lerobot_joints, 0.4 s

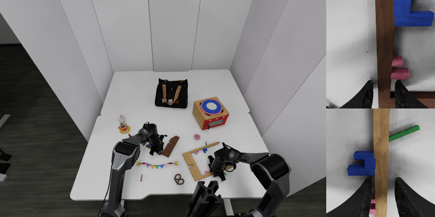R joints 21 103 -44 -1 36 96, 241 -198 15, -1 0 -100, -95 -32 1, 27. L joints -21 126 -90 -17 59 -72, 380 116 16, -12 -23 -97, 87 -48 1, 24. Camera -129 78 961, 68 1 -73, 0 -100 -2
{"right_j1.pos": 21.0, "right_j2.pos": 102.5, "right_j3.pos": -43.7, "right_j4.pos": -1.3, "right_j5.pos": 36.2, "right_j6.pos": 96.1, "right_grip.pos": 27, "left_j1.pos": -20.5, "left_j2.pos": 126.1, "left_j3.pos": -90.3, "left_j4.pos": -16.5, "left_j5.pos": 58.9, "left_j6.pos": -72.0, "left_grip.pos": 24}

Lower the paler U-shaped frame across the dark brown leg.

{"right_j1.pos": 21.0, "right_j2.pos": 102.5, "right_j3.pos": -43.6, "right_j4.pos": -1.3, "right_j5.pos": 36.1, "right_j6.pos": 96.0, "right_grip.pos": 4, "left_j1.pos": -20.6, "left_j2.pos": 126.1, "left_j3.pos": -90.3, "left_j4.pos": -16.5, "left_j5.pos": 58.9, "left_j6.pos": -72.0, "left_grip.pos": 2}
